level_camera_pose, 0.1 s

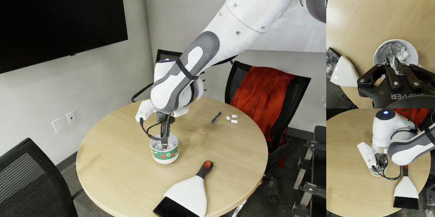R -41 504 602, -12 99 -5, 7 6 100, 20. Camera 587, -5 48 87, 100 10 0
R490626401488599495507506600020

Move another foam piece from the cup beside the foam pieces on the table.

R487629403486599499509502600021
